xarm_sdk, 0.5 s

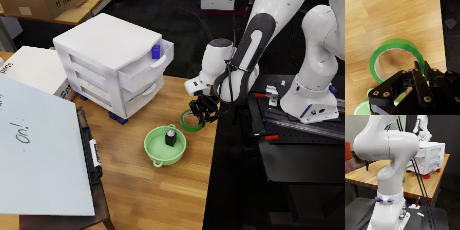R 403 85 49, 8 9 -99, -87 49 -2, 14. Camera 516 707 789, 1 -67 -74, -100 -1 0
arm.set_servo_cartesian([403.4, 84.8, 48.7, -178.8, 6.9, -119.4])
arm.set_gripper_position(131)

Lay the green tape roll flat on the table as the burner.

arm.set_servo_cartesian([385.4, 89.5, 126.3, -180.2, 7.8, -120.5])
arm.set_gripper_position(0)
